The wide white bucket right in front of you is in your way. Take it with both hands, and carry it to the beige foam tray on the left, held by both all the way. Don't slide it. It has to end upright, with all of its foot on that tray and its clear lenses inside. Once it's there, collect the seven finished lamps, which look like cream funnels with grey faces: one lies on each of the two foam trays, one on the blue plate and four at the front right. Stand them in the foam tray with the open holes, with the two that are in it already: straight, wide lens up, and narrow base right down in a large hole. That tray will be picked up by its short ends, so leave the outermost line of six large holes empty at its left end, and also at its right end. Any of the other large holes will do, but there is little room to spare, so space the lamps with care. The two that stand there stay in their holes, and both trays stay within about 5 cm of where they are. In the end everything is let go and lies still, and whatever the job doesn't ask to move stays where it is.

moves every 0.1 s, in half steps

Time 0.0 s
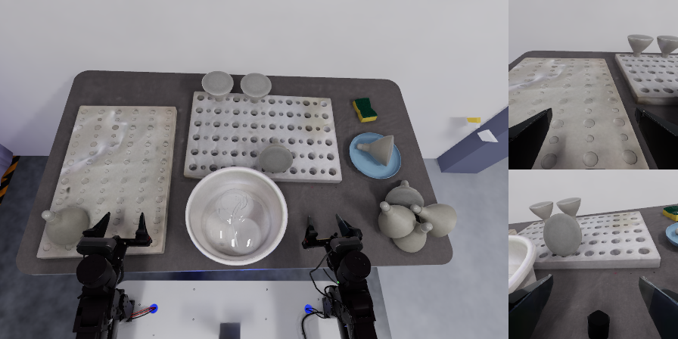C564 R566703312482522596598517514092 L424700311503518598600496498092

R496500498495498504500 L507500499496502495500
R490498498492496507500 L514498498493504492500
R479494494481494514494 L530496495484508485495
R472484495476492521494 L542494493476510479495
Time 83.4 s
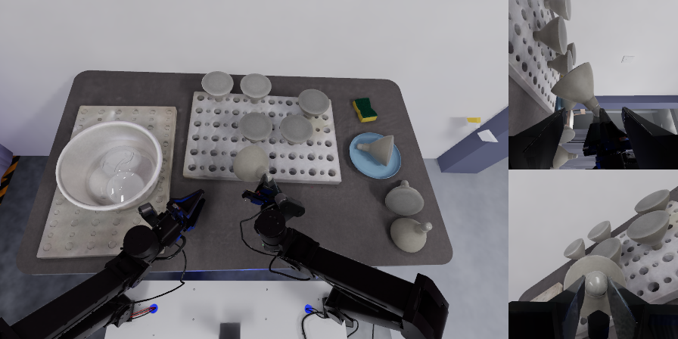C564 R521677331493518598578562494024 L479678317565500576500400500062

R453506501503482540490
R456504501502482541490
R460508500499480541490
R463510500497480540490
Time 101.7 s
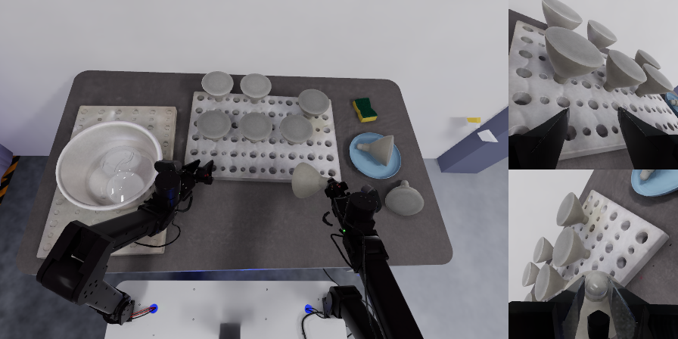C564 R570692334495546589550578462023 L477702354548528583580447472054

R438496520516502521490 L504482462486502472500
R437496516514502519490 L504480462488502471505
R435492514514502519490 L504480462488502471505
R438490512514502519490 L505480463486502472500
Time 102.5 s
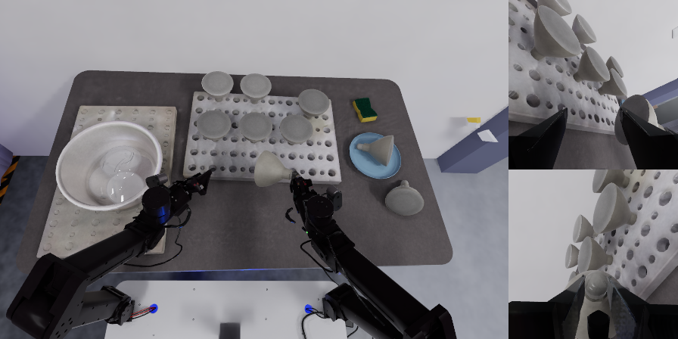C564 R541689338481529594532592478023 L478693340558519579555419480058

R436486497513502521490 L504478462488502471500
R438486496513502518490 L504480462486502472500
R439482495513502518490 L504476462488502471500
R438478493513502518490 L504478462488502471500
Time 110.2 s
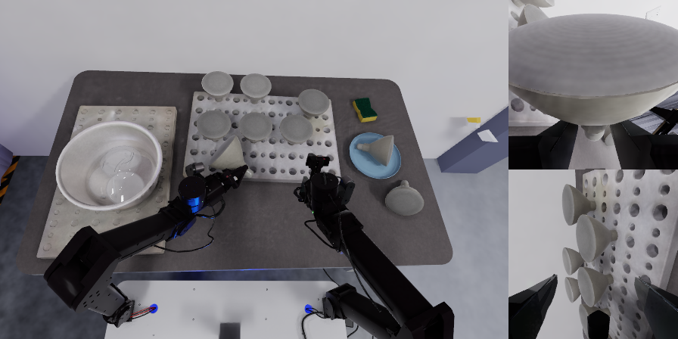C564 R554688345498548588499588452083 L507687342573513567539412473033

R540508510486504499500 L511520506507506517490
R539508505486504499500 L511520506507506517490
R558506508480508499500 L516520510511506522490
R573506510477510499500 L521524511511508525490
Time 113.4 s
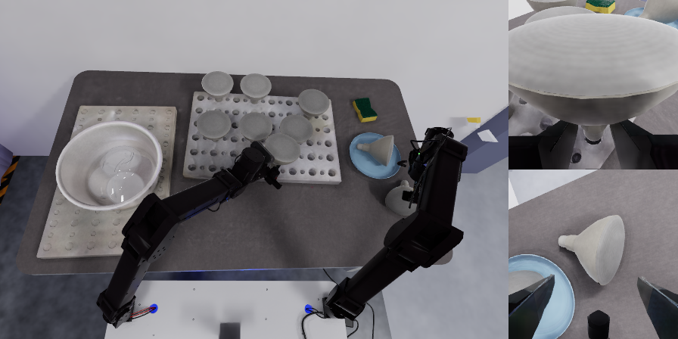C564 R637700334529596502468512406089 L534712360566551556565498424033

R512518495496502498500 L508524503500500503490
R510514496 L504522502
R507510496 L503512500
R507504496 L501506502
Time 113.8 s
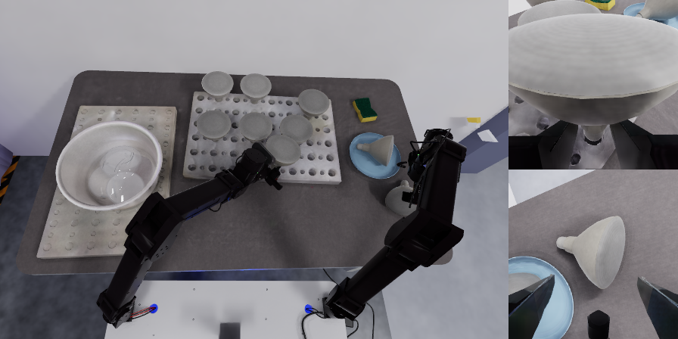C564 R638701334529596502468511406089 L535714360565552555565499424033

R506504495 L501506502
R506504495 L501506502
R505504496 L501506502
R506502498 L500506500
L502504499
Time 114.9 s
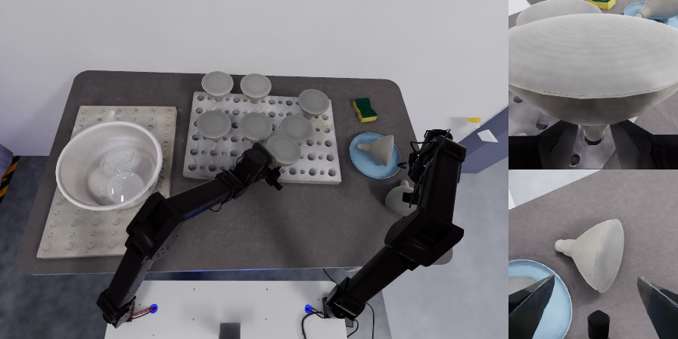C564 R639702333530595500467511406089 L535714360565552556565500424033

R508524501 L497520500498500501490
R516546500 L496526498
R521562503497502500500 L496526498
R521566503 L497522500
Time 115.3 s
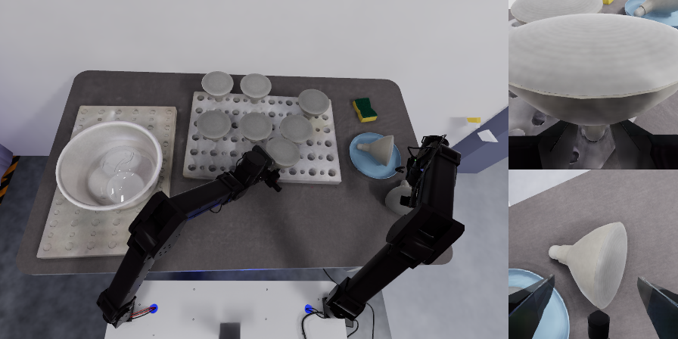C564 R642711333530595499466509407089 L535718360565552555565499424033

R518562503 L500518503502500499490
R515544502 L498516501506500495490
R511532504 L496514498506500492490
R505516503 L495512497512500484490
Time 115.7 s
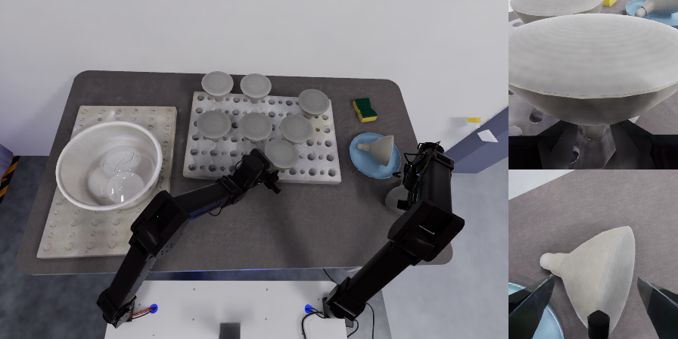C564 R644719333530595499466509407089 L535721360567547558566500425033

R501508502 L493508498520500477490
R500504500500500500460 L494506500518500479490
R499504498500500500460 L494502500512500484490
R499488498500500500460 L496496501508500491490
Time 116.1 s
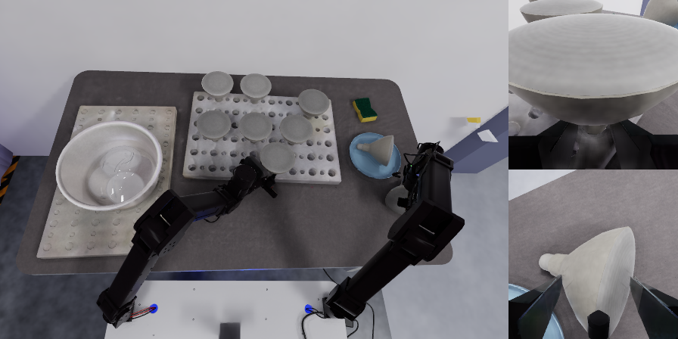C564 R645719333530595499466510407073 L534722360571533562566501425033

R499472498501500502460 L498496501
R499456498501500502460
R498450501501498502460 L497504500
R497456500 L497504500
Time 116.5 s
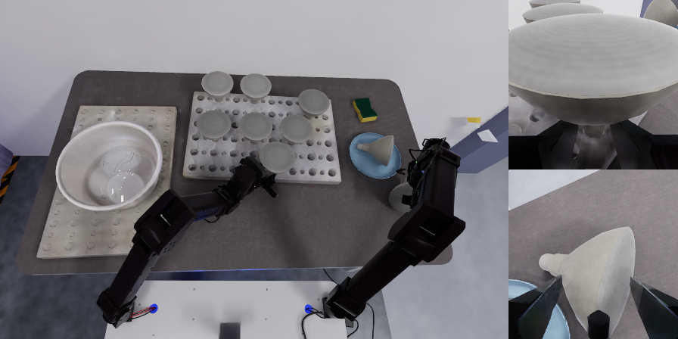C564 R645713333530595498466509407073 L534721360571532563566501425033

R494464500 L497504500
R496472498 L497504500
R494476500
R496478501
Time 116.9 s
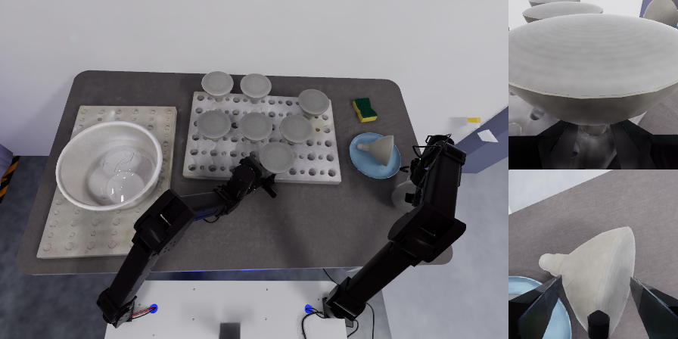C564 R645709333530595498466508406073 L534722360571532562566500425033

R496476501
R497476503
R496478501
R497482500
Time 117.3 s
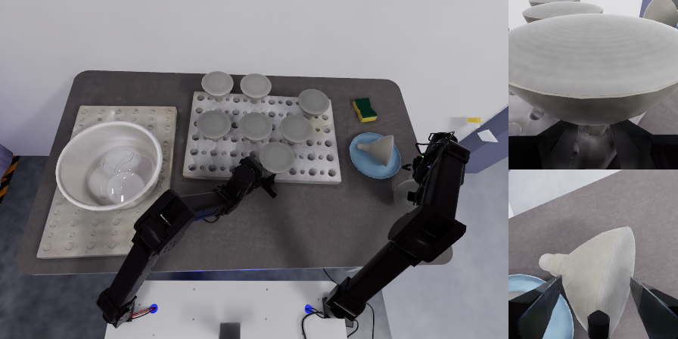C564 R645706333530595498466509406073 L534722360571532562566500425033

R497488500
R497490503
R497490503
R497492503
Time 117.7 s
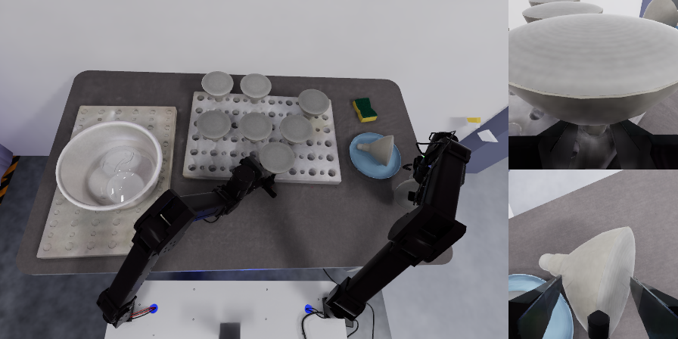C564 R645705333530595498466509406073 L534722360571532562566500425033

R497494503
R498494501
R498496501
hold
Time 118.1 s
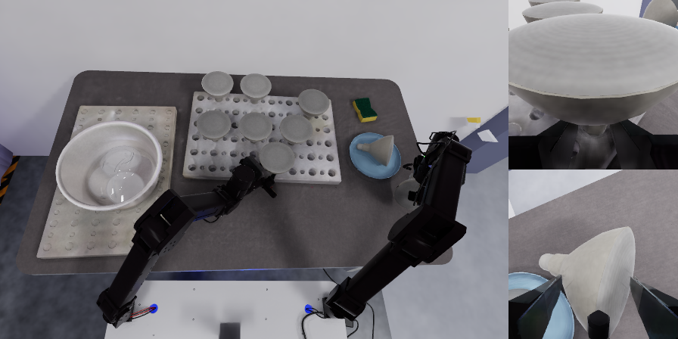C564 R644705333529596499466509406073 L534722360572532562566500424033

hold
hold
R493498501500494500490 L500500500500500500522
R487496501500488500490 L500500500500500500522
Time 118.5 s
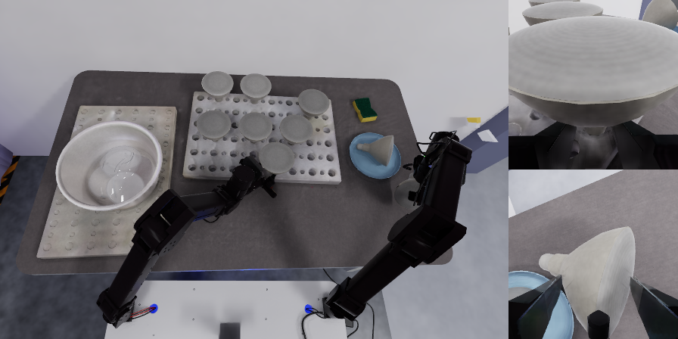C564 R644704333529596500468509406073 L534722360572532562566500425044

R472494501500474500490 L500500500500500500518
R462494502501464502490
R454490503501458502490 L493500492
R456490504501456502490 L485498486
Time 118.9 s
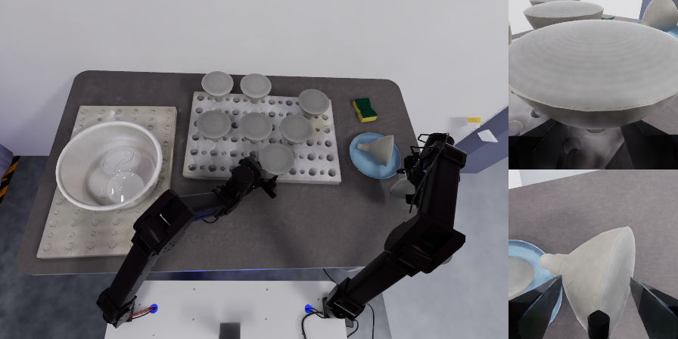C564 R636702332528596506490510401073 L533722359571532562566500425054

R453492504501454502490 L480490483
R453494504501454502490 L477482480
R453492504501454502490 L471480473
R454490506503454500490 L464478468
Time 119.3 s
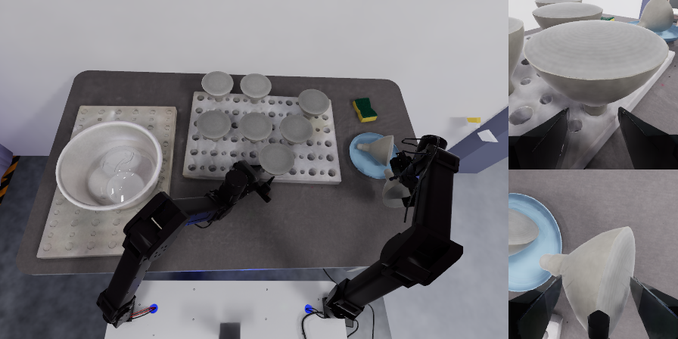C564 R627700332523596514518510402073 L527720354571532563566500425054

R454490506503454500490 L460472466
R454492506504454499490 L460468466
R454492506504454499490 L461464465502504499500
R454490506506454498490 L460464463
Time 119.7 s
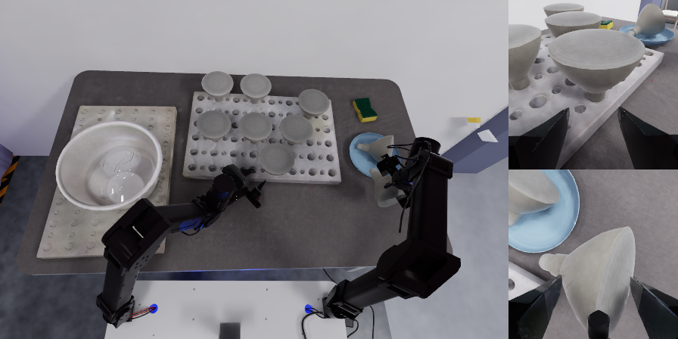C564 R619697332518596522546512412073 L519714348571532562566500425054

R453490507506454498490 L458458465500506500500
R451490505506454498490 L460456466500506500500
R451490505507454499490 L458456468500506500500
R453490507507456499490 L458460465500508503500
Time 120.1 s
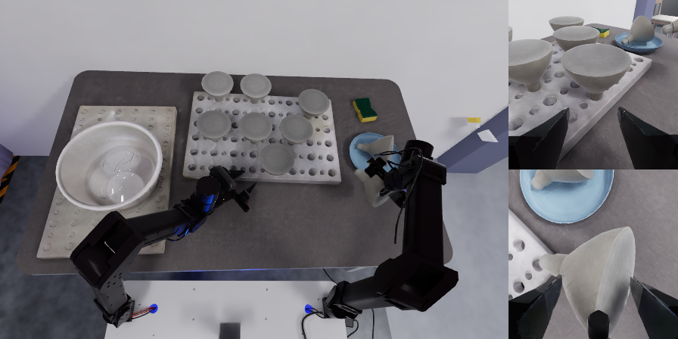C564 R610695332511595529569513429073 L511705342573530561564499423054

R453490507507456496490 L457460463500508503500
R453490507509454495490 L457460463500508503500
R453488507509454495490 L457462463498508501500
R451488508510454496490 L458460465498508501500
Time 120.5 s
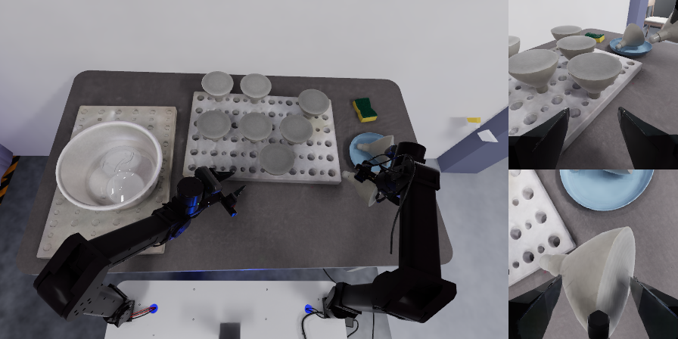C564 R602693332505594534586513451073 L502695336576530558561500421054

R450488507510454496490 L459460462497508503505
R450488507510454496490 L459462462498508504505
R450488507512454495490 L459464462498508504500
R450488507512454495490 L459464462498508501500
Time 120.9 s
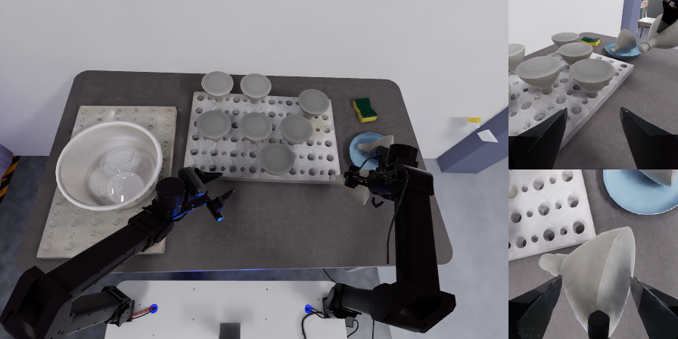C564 R593691332498592539597511478073 L494686330578529556558500419059

R448486508513456497490 L459462462498508501500
R448486508514456495490 L459462462497508503500
R448488508514456495490 L459464462497508503500
R448486508514454495490 L460462463498508501500
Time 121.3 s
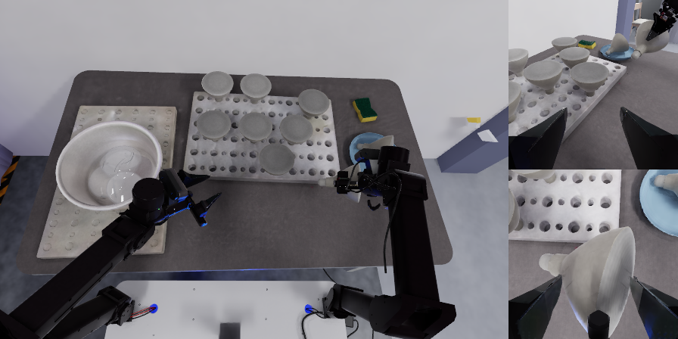C564 R584688332490590543600508506073 L485678324579530553556500417059

R448486508516454497490 L469468468498506501500
R447486506516454497490 L476474473498506501500
R447486506516454497490 L480480477
R447486506516456497490 L483482480
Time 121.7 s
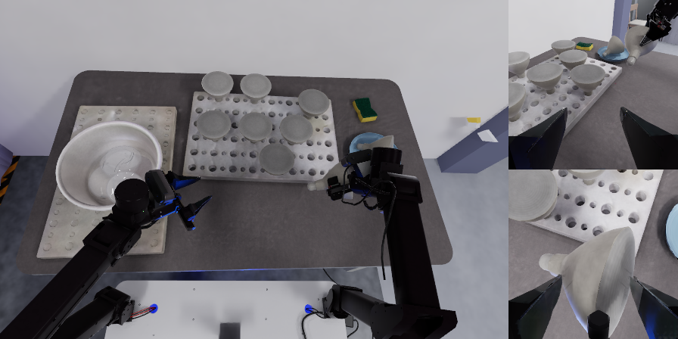C564 R575686332482587545594502534073 L480673320580530552554499416059

R446484505517456495490 L491488487
R444484506520456496490 L498494491
R444484506520456496490 L500498494
R444484506520456496490 L500496494
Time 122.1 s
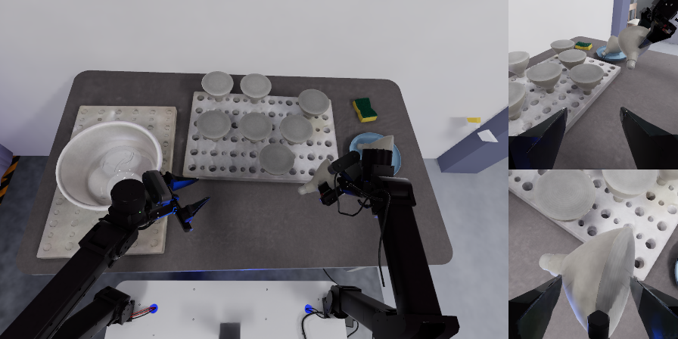C564 R566684332474584547582493558073 L480672319581530551554499416059

R446484505520456498490 L502496496
R445482503520456498490
R445482503520456498490
R442482503521454497490
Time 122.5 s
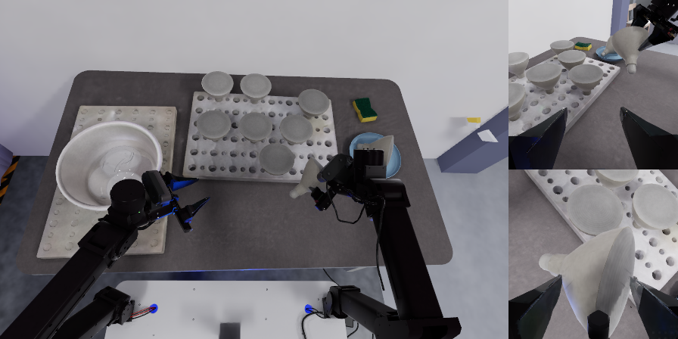C564 R557681332465581547563483576073 L480672318581530551553499415059

R443482505521456497490
R443482502523456499490
R443480502526458499490
R443480502526458499490
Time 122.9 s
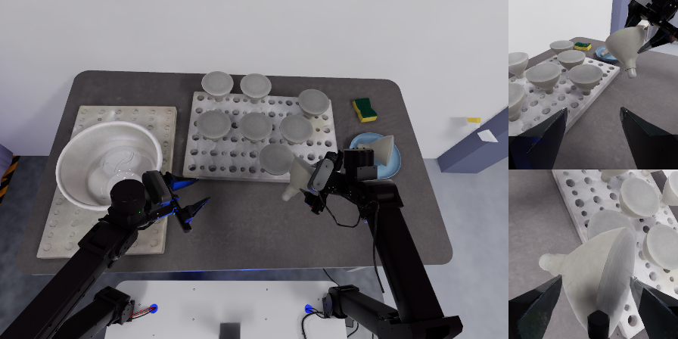C564 R548679332456577547540470587073 L480672318581530551553499415059

R443480502524458500490
R443482502523456499490
R442480500523456499490
R442476500524456500490
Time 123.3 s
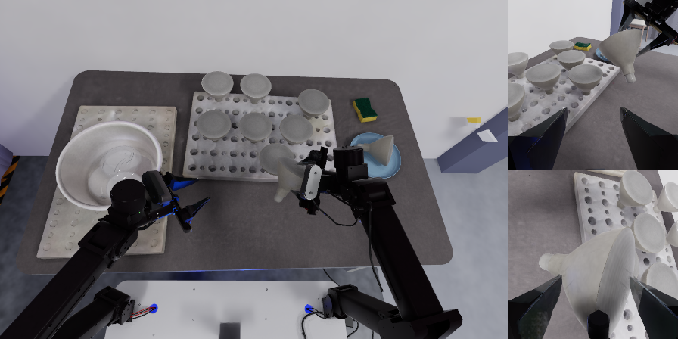C564 R539677332448574543516458590073 L480672318581530551553499415059

R442474500528458502490
R442476500528458502490
R442478500528458502490
R442478498528458502490
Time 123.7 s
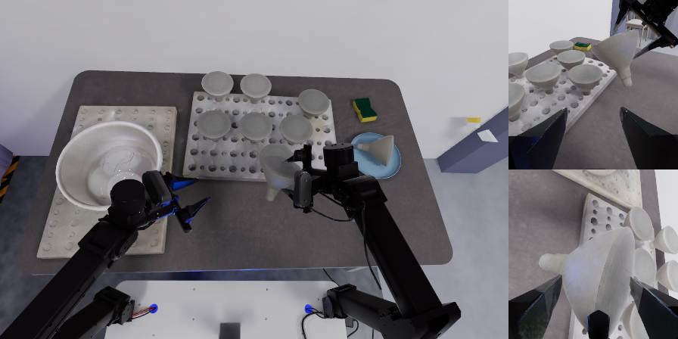C564 R530675331440569540492445583073 L480672318581530551553499415059

R442474498530460503490
R442474498530460503490
R442476498528458502490
R442476498527458503490
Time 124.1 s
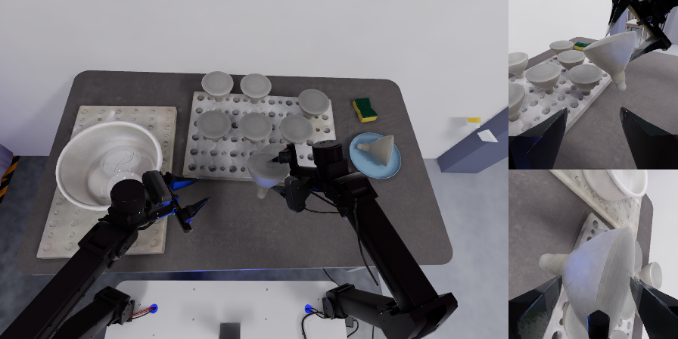C564 R521672331432564536473433569073 L480672318581530551553499415059

R444476496528458505490
R444474496531460505490
R444474493532460506490
R444474493531460508490
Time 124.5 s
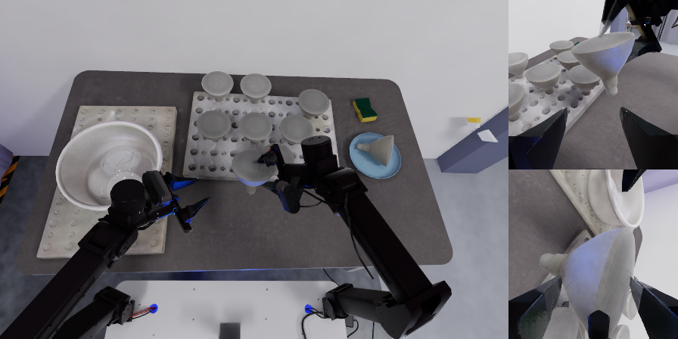C564 R512669330425559530458423548073 L480672318581530551553499415059

R445476495529462506490
R449478494528466507490
R462480493519474507490
R468480494517476507490
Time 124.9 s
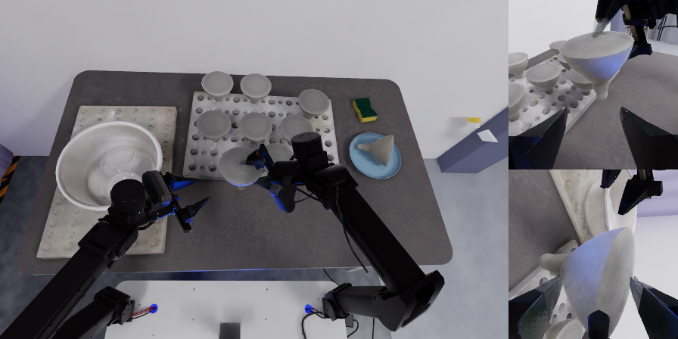C564 R504667330420555525452417528073 L480672318581530551553499415059

R471482494514478507490
R472486493514480507490
R473486494511482506490
R476486494511484506490
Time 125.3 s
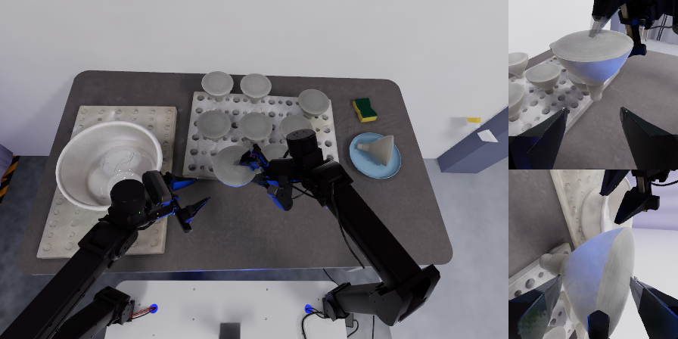C564 R501666330418553521450415517073 L480672318581530551553499415059

R476486494508484506490
R475486493508484506490
R479488492507486508490
R488492492502490506490
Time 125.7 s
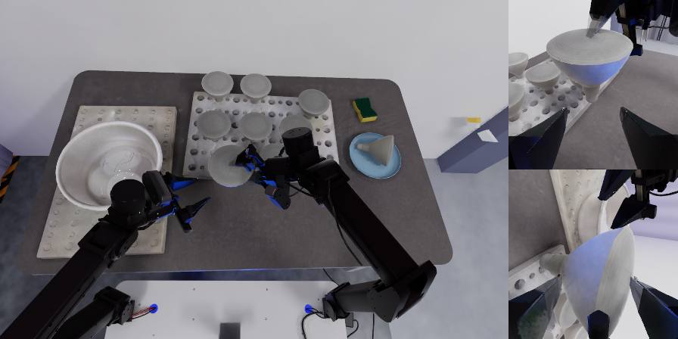C564 R498665330417552519449415510073 L480672318581530551553499415059

R490492495501494507490
R492492494500494506490
R492492494500494506490
R492494494500494506490
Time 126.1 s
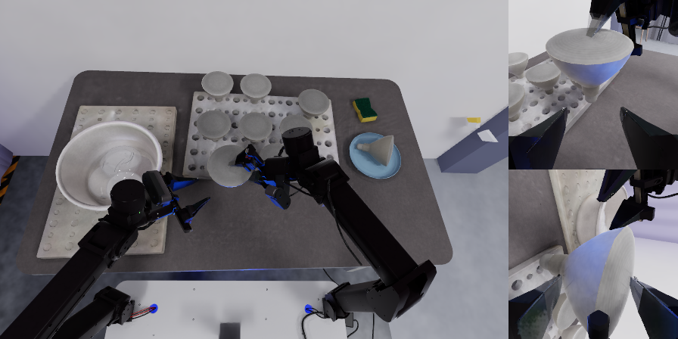C564 R498665329416551518450414509073 L480672318581530551553499415059

R493494495
R496496498
hold
hold
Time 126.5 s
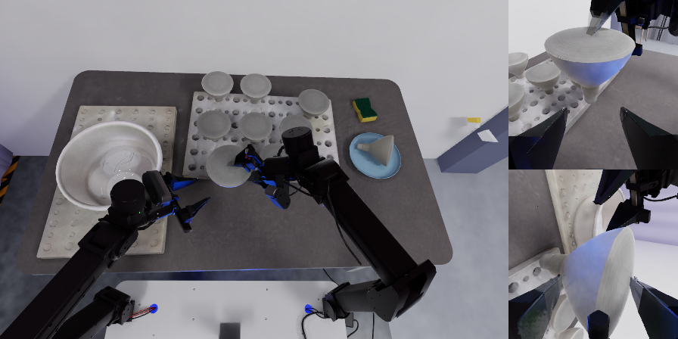C564 R497664329415550517451413508073 L480672318581530551553499415059

hold
hold
L514506509
L527512519
L542518532503500497496
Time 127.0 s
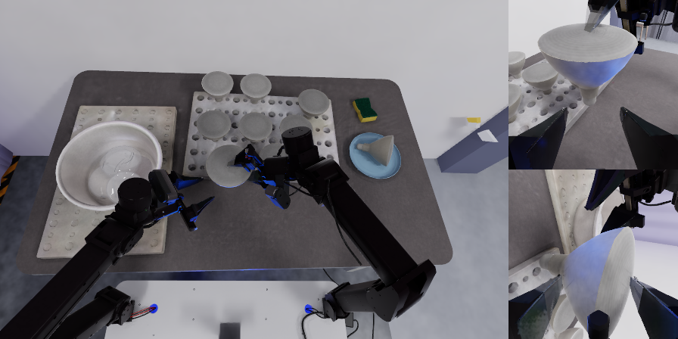C564 R497664329415550517451413508073 L484674320581531550552500415058

L553518542505500496500
L539510532505500496500
L539508532506498498494
L548510540507498496494
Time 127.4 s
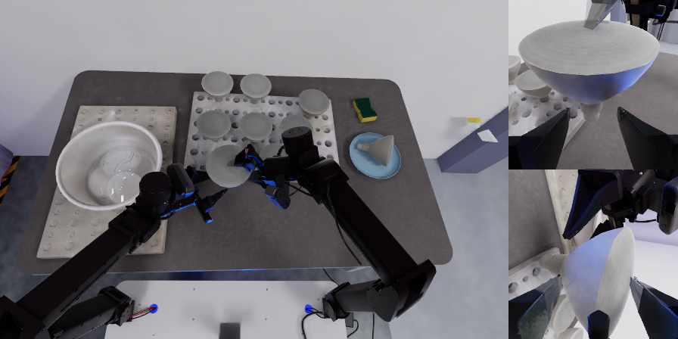C564 R497664329415550517451413508073 L492678327582529550552501415051

L544512536505500496494
L532510525
L518496514
L507498505
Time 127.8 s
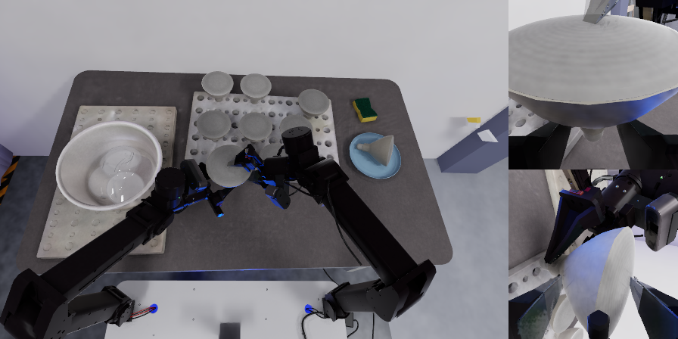C564 R497664329415550517451413508073 L498680331582528550552502414047

L500498503500498500460
L500500503500498500460
L503498500500500500468
L503498500500500500468
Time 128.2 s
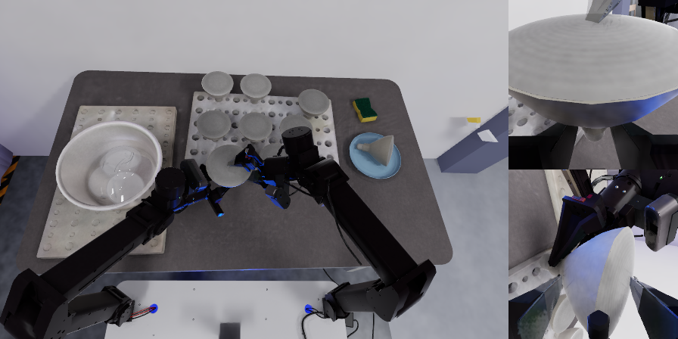C564 R497664329415549517451413508073 L498680331581528551553502415033

L502498499500500500468
R500500500499500498519
R500500500499502498519
R500502500499502498516
